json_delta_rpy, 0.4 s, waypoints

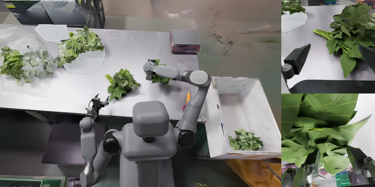R 639 -96 152, 55 -16 -82, 30 96 1, 50. L 416 336 132, 92 -25 -30, -27 -96 -2, 88. Camera -182 50 1251, 47 -2 -88, -5 -100 -1

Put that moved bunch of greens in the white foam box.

{"right": {"position": {"x": -53.5, "y": -147.8, "z": 34.2}, "rotation": {"roll": -0.2, "pitch": 0.1, "yaw": -16.8}, "grip": 0.50}, "left": {"position": {"x": 0.0, "y": -0.3, "z": -0.1}, "rotation": {"roll": -0.1, "pitch": 0.0, "yaw": -0.1}, "grip": 1.00}}
